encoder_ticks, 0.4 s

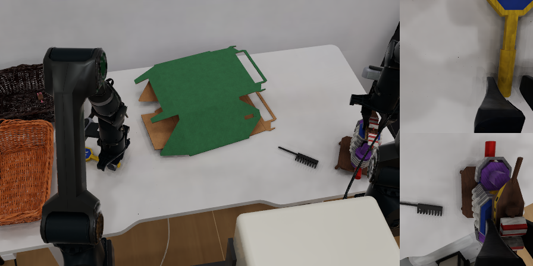R joints -24 96 -40 2 37 0, 225 -408 157, -1 0 -100, -45 -89 1, 29. L joints -13 129 -57 26 18 -99, 333 253 18, 5 11 -99, 86 -52 -1, 35. Camera -399 157 989, 63 -12 -77, -19 -98 0
1770,3138,1590,2072,2471,2050,29,1904,3521,1394,2342,2257,919,35

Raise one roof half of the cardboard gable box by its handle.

1770,3138,1593,2075,2467,2049,49,1898,3523,1396,2346,2251,916,36
